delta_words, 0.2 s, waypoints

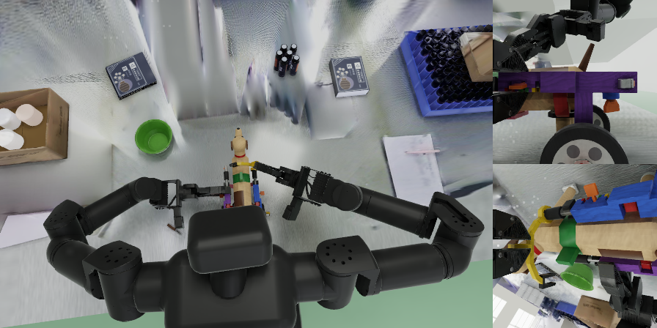R 33 1023 309, -71 55 45, -63 -77 -6, 12. L -73 1090 235, 100 0 5, 0 100 4, 23. Camera 1224, -1 96 30, 100 1 0

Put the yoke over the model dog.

R left 26 up 4 near 2 tipaway 2 tipright 14 close 12 L away 1 tipaway 0 close 23
